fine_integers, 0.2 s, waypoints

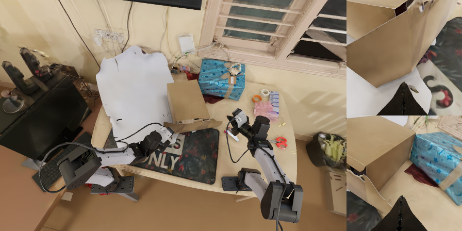R 306 -269 157, 79 49 -37, 59 -78 22, 0. L 239 50 86, 66 -55 -52, -70 -70 -15, 0. Camera -152 44 977, 50 -2 -87, -1 -100 2
30574,-26924,15741,-22642,-9479,-16518,0,23926,4990,8595,23047,-10627,13790,0

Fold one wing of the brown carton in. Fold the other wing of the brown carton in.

28089,-25400,9241,-22181,-9736,-15161,0,25343,6777,7395,22505,-8661,13313,0
